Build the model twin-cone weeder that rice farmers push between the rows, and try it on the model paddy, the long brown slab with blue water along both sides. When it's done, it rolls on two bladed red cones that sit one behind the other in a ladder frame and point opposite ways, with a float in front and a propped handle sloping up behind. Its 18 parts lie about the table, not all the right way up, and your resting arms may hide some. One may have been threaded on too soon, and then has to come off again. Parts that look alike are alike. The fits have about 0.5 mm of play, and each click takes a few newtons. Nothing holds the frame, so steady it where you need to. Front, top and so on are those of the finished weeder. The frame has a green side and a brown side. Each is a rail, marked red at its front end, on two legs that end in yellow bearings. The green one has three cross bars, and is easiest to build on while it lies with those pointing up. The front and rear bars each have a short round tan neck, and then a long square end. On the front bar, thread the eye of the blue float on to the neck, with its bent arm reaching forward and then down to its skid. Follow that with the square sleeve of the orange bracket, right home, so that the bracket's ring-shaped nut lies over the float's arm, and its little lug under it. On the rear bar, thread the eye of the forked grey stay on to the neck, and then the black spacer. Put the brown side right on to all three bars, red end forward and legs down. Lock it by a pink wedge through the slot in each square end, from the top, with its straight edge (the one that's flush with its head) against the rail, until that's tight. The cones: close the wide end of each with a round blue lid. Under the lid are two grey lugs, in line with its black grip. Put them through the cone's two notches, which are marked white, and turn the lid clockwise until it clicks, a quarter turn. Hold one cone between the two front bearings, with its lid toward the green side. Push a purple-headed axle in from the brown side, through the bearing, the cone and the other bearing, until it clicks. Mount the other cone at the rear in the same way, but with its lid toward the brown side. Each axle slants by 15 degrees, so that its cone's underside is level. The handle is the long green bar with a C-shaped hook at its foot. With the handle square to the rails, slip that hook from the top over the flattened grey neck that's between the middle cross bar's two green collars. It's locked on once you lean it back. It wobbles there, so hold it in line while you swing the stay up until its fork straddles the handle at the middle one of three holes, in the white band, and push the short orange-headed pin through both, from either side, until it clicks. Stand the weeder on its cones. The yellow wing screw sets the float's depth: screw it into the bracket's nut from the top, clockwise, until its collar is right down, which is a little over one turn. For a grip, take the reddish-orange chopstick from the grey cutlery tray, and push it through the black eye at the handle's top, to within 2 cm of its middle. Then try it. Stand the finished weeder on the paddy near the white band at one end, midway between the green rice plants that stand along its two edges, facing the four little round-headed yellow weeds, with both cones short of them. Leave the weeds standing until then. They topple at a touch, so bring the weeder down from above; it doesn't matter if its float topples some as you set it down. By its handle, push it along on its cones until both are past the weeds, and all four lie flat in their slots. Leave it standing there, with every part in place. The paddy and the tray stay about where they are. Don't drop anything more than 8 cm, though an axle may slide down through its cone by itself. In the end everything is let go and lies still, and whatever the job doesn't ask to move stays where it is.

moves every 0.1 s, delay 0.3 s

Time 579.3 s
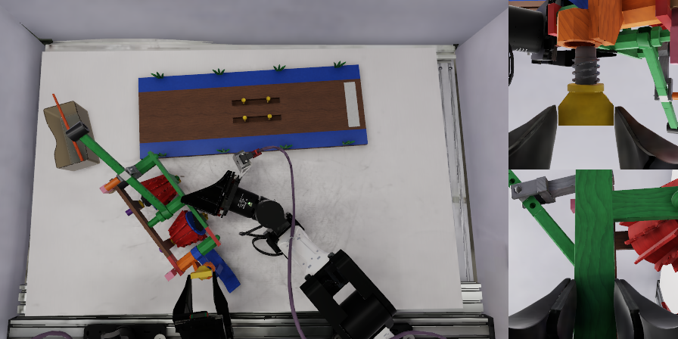C583 R465681258407490536488599498028 L478664217489573568401498487040

R500514499498500498490 L501498500500500496490
R500504499 L501498500500500496490
R500504499 L501497500500500496490
R500504499 L501497500500500497490
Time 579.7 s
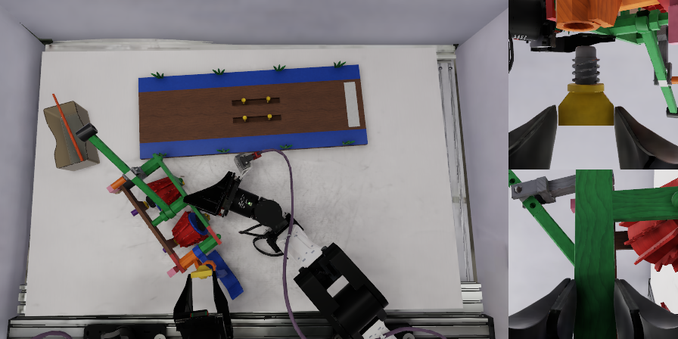C583 R465687258407493537490599493028 L478666217489573568401497487040

R500504499 L500497500500500497490
R500504499
R500504499
R500504499
